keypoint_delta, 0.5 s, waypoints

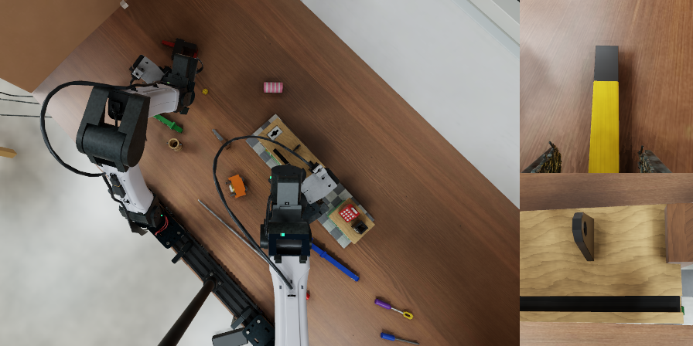R 101 749 53, 34 84 43, 66 12 -74, 92. L -331 890 373, -70 55 45, 54 0 84, 38. Camera 911, -1 99 11, 100 1 0

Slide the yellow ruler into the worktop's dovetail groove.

R500500500497499503503500497 L501503500498501496502500504
